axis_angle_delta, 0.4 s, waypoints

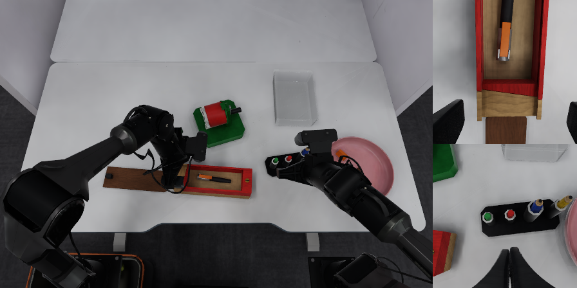R 249 -215 187, 50 4 -87, 7 -100 0, 0. L 261 91 115, -13 -15 -98, -99 8 12, 86. Camera -4 -4 876, 41 0 -91, 0 -100 0

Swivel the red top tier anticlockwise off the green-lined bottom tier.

right position: 0.0 -0.1 0.0; rotation: -0.52 0.35 -0.78 0.1
left position: -0.5 -4.8 -1.2; rotation: -0.77 0.64 0.08 2.8; gripper: 8.7
